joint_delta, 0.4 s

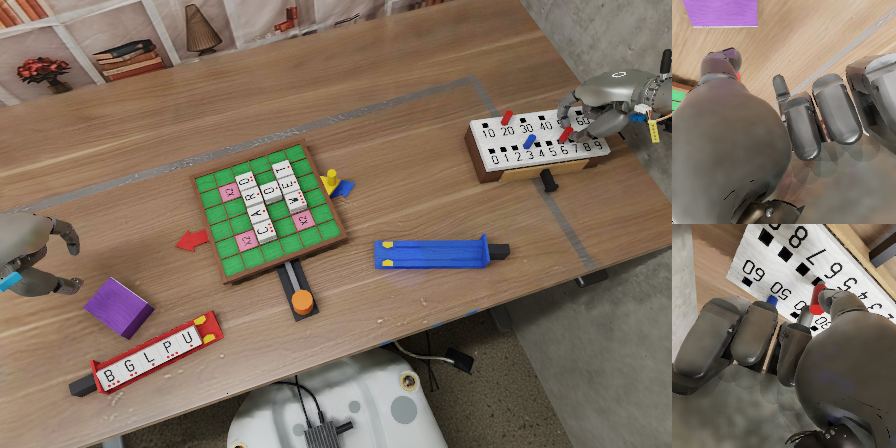R joints -49 -67 1 -55 -30 42 28, 519 -581 93, 1 0 -100, -98 19 -1, 11, tips -57 -153 227, -55 -171 227, -30 -138 133, -6 -138 135, 8 -150 123. L joints 55 67 8 -113 26 -3 -32, 530 291 150, 0 0 -100, 100 -1 0, 40, tips -67 140 221, -68 192 223, -35 150 122, -17 156 123, 5 158 114. Camera 173 11 783, 41 -15 -90, -35 -94 0

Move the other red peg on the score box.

R534512473536475516481497 L500500500500500500500502t500501500i500500500l500500500
